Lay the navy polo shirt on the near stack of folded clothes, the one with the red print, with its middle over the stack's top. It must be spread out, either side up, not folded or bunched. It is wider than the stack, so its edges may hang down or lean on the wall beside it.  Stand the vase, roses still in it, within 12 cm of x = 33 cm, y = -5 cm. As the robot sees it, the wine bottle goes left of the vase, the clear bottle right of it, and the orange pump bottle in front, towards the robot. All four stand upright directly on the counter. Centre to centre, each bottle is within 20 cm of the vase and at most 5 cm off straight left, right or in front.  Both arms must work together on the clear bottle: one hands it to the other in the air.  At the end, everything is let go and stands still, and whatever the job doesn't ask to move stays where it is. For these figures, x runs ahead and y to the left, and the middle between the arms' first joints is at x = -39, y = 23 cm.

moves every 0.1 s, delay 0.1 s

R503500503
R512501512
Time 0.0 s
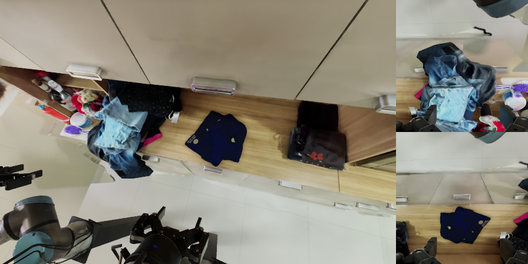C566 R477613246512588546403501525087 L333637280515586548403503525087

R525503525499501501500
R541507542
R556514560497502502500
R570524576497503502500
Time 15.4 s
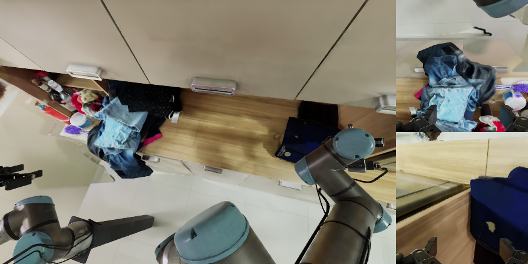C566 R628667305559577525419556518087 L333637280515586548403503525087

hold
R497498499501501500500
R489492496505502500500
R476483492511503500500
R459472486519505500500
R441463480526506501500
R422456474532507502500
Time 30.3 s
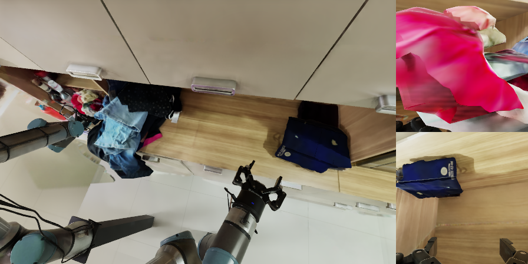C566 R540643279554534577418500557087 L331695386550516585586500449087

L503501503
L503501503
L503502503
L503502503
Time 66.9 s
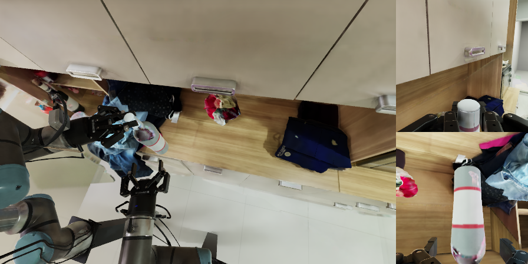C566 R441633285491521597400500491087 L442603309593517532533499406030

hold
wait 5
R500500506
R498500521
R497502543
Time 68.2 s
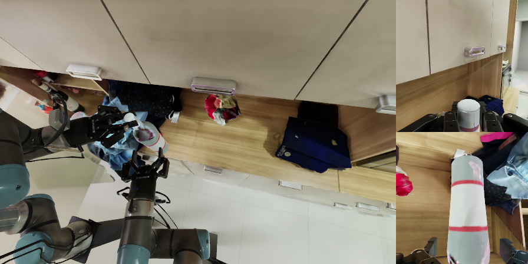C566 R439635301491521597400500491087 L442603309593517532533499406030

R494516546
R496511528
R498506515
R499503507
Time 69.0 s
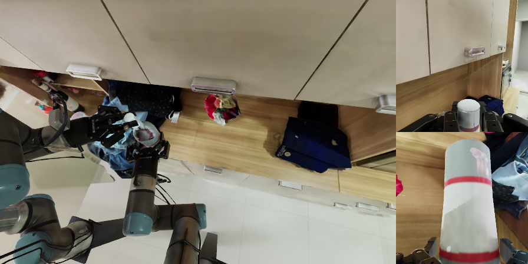C566 R437639313491521597400500491087 L442603309593517532533499406030

R500499499500500500461
R500499499500500500461
R500499499500500500461
hold
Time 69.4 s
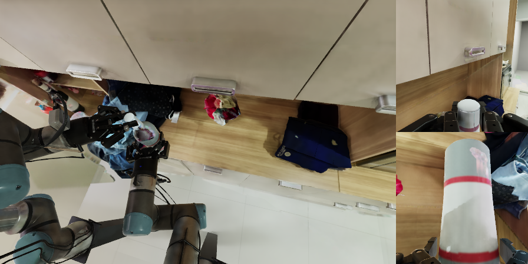C566 R437639313491521597400500491080 L442603309593517532533499406030

R500500500500500500468
R500500500500500500473
R500500500500500500473
R500500500500500500473
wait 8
L500501500500500500532
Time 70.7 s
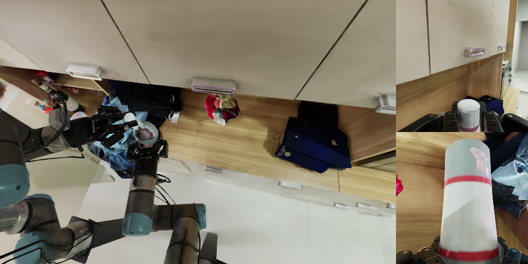C566 R437639313491521597400500491074 L442603309593517532533499406030

L500501500500500500532
L500501500500500500532
L500501500500500500532
L500501501500500501528
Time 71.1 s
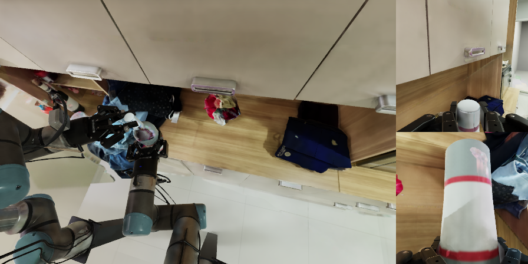C566 R437639313491521597400500491074 L442603309593517532533500406055

L500501500500500501513
hold
hold
hold
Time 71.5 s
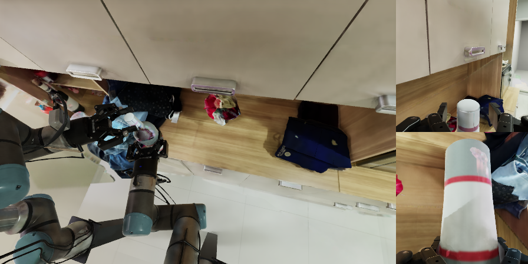C566 R437639313491521597400500491074 L442603309593518532533500406062

hold
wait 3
L495496499
L491492497
L487488496
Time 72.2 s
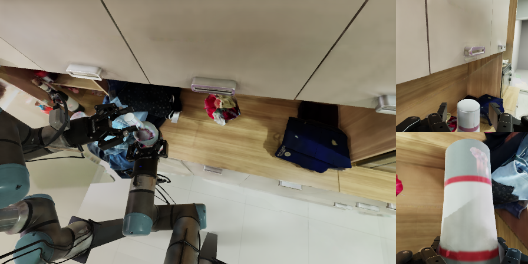C566 R437639313491521597400500491074 L441602309593518532533500406062

L487489496
L486488496
L485487495
L484485495
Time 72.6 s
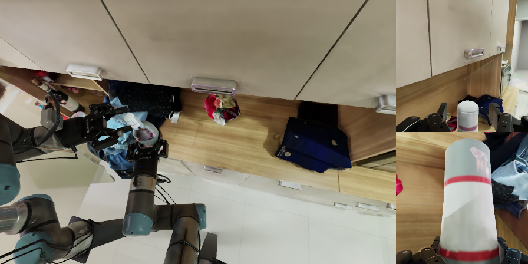C566 R437639313491521597400500491074 L439600308593518532533500406062

L482484494
L481483494
L483485494
L483485494
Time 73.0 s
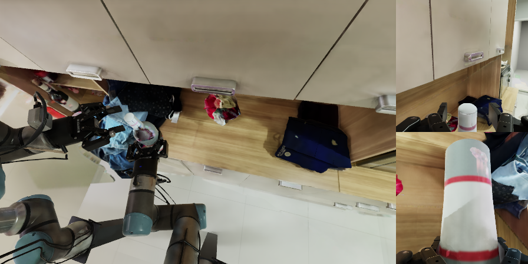C566 R437639313491521597400500491074 L434596306593518532533500406062

L483485494
L482484494
L485487495
L489491497
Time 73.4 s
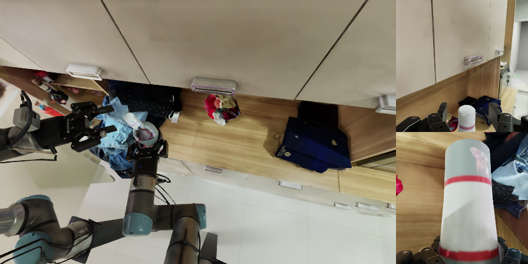C566 R437639313491521597400500491074 L431593305593518532533500406062

L493494498
L496497499
L498498499
hold
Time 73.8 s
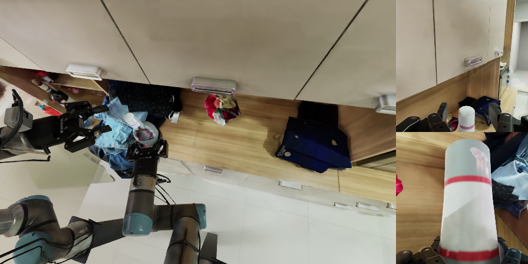C566 R437639313491521597400500491074 L429592305593518532533500406062

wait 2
L497503506500499499500
L489511521500495499500
L476523545501488499500
L456540572501481499500
L432556598501473499500
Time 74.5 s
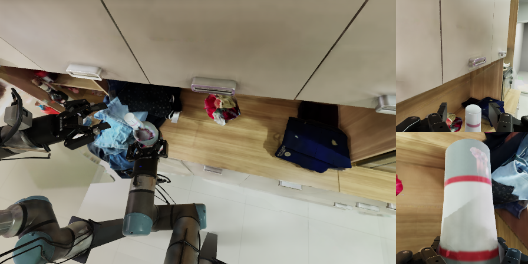C566 R437639313491521597400500491074 L426594311591517538538500408062

L440548583500477500500
L416559595500472499500
L434545569500479500500
L405559582500473499500
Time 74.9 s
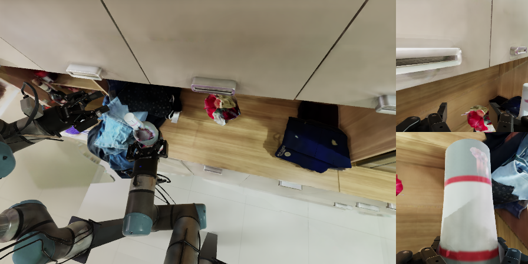C566 R437639313491521597400500491074 L409607333581516556557500418062

L424546561500479500500
L389561573501471499500
L411548554501477499500
L374563560501470499500
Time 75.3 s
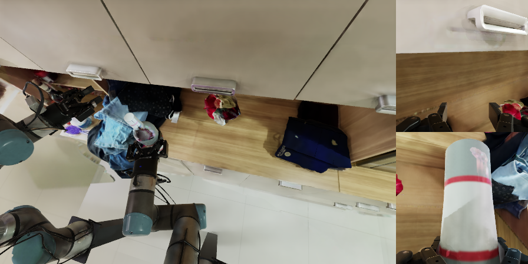C566 R437639313491521597400500491074 L387619349568515572572501431062

L400549543501477499500
L364563544501470499500
L393549530500477500500
L359562525501470499500
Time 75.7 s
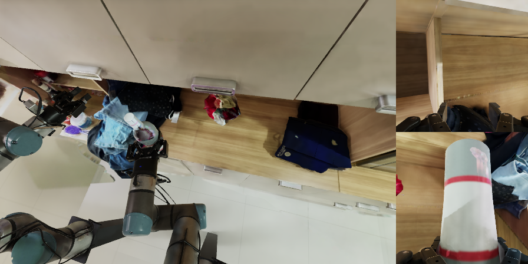C566 R437639313491521597400500491074 L359631360551514585586501449062

L391548515500476500500
L361558506501470499500
L393545501500477499500
L368553490501472499500
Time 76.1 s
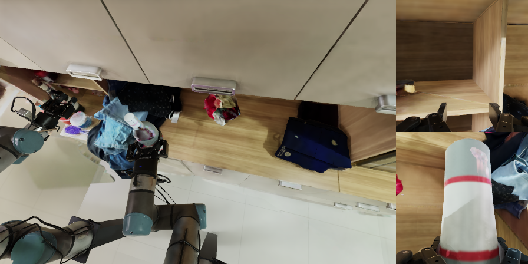C566 R437639313491521597400500491074 L329644364531513594595501469062

L400541489501479500500
L381548477501475500500
L374550466501473500500
L398541469501478500500
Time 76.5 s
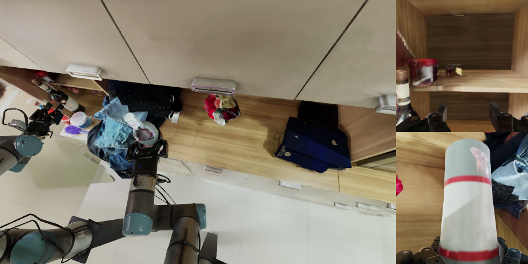C566 R437639313491521597400500491074 L302654360511512599599501489062

L400540463501478499500
L414535463501481499500
L431528467500484499500
L452521476500489500500
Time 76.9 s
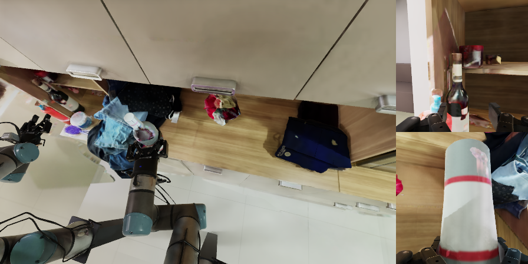C566 R437639313491521597400500491074 L279663352494510599600500506062

L471513484500493500500
L485508491500496500500
L493505495
L497504497
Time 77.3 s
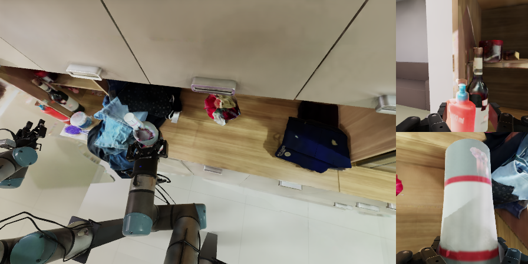C566 R437639313491521597400500491074 L272666348488510599599500512062

L498503499
L499503499
L500502500
hold
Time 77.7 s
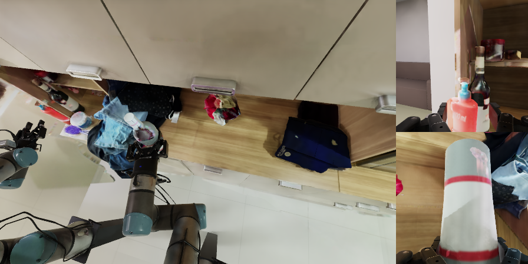C566 R437639313491521597400500491074 L271666348487510599599500513062

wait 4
R505502502
R517506508500501500490
R536513517499503499490
R560521526499506499490
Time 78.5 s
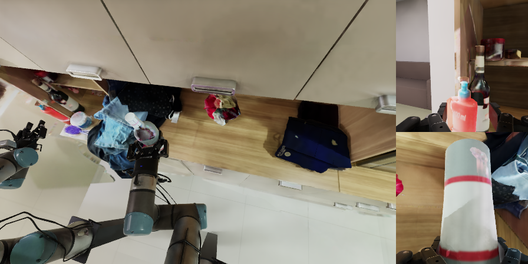C566 R441640315492521597400500492074 L272667348487511599599500513062

R585529532499508499490
R609535534499510499490
R630540531499512500490
R605532522499509500490
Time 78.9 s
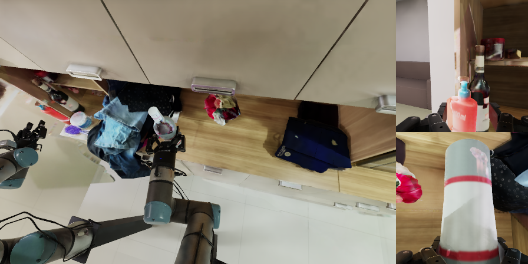C566 R460646322499522598400500499074 L272667348487511599599500513062

R615534514500510500490
R623535505500510500490
R599527501500508500490
R608530493500509500490
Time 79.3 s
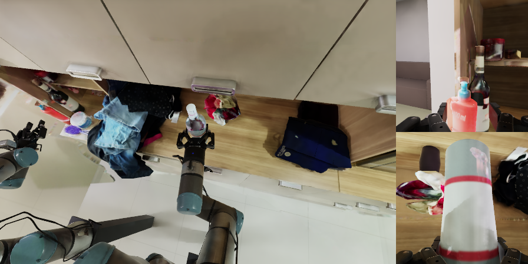C566 R491655326508522597400500508074 L272666348487510599599500513062

R611530485501510500490
R615531478501510500490
R610530472501510500490
R595526471501509500490
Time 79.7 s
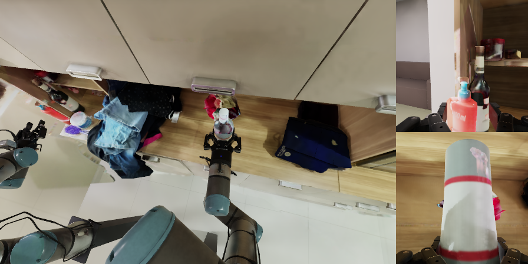C566 R518663322515522596401500516074 L272666348487510599599500513062

R571519475501507500490
R546513482501504500490
R527507489
R514504494
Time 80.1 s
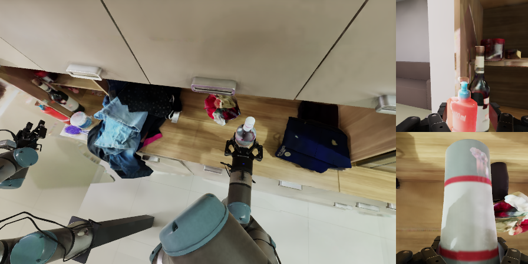C566 R531666318520521596402500520074 L271666348487510599599500513062

R506502497
R503501499
hold
hold
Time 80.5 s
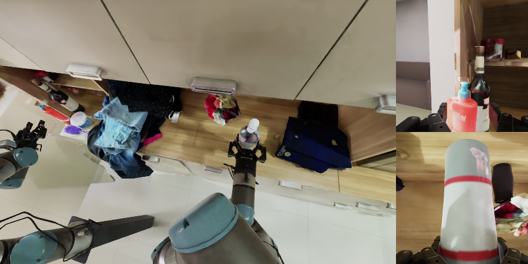C566 R532667317520521596402500520074 L271666348487510599599500513062

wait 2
R503502505
R512507518500499500490
R524514537500497500490
R535522557500495500490
R544530575500493500490
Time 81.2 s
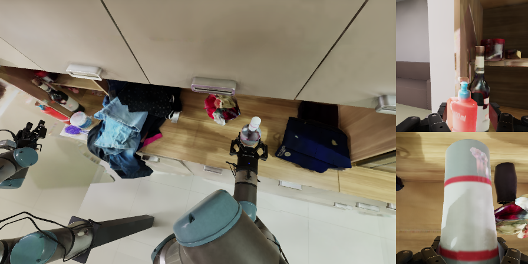C566 R537669325518521596402500518074 L271666348487510599599500513062

R546535585500491500490
R544537587500491500490
R537535580500492500490
R527529563500494500490
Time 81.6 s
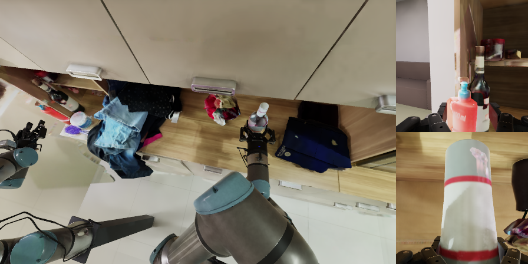C566 R547677342512521597401500512074 L271666348487510599599500513062

R517520543500496500490
R509512526
R504506514
R501503507
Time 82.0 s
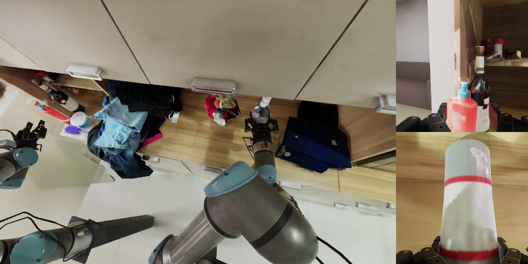C566 R551681352509520597400500509074 L271666348487510599599500513062

R500501503
hold
hold
hold
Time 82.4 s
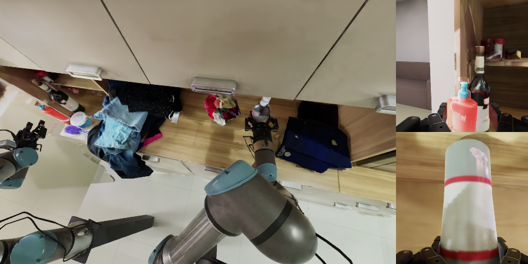C566 R551682353509521597400500509074 L271666348487510599599500513062

hold
R499503499
R499507499
R500508499
R500508500
R500506500500500500514
R500503500500500500513
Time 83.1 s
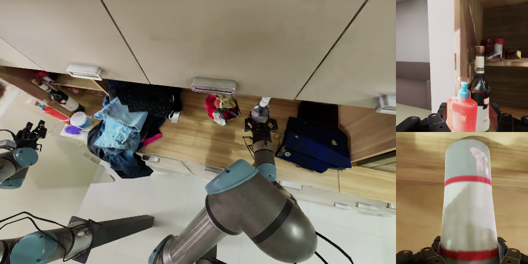C566 R551684353508521597400500509074 L271666348487510599599500513062

R501501500500500500513
R500500500500500500513
R500500500500500500513
hold
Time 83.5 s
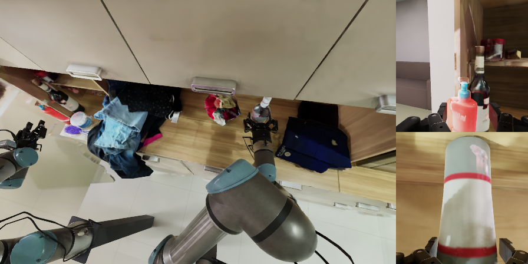C566 R551684353508521597400500509087 L271666348487510599599500513062

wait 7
R500500494
R499500488
R499500482
R499498480
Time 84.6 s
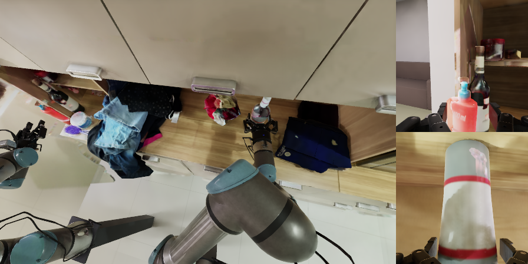C566 R551684352508521597400500509087 L271666348487510599599500513062

R498497478
R498496478
R498495478
R498495479
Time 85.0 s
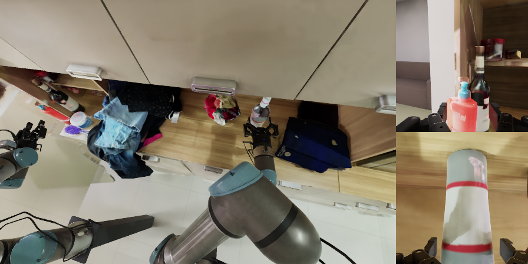C566 R551684346508521597400500509087 L271666348487510599599500513062

R498495480
R499495482
R499496484
R499496485
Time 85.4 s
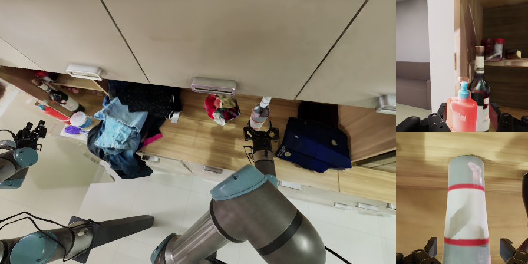C566 R550683341508521597400500509087 L271666348487510599599500513062

R499496487
R499496488
R499492488
R499487488
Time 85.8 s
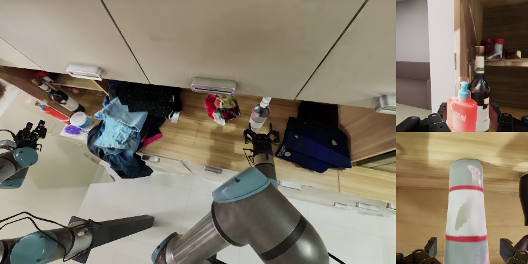C566 R550682338508521597400500509087 L271666348487510599599500513062

R499482488
R499481489
R499485492
R500490495
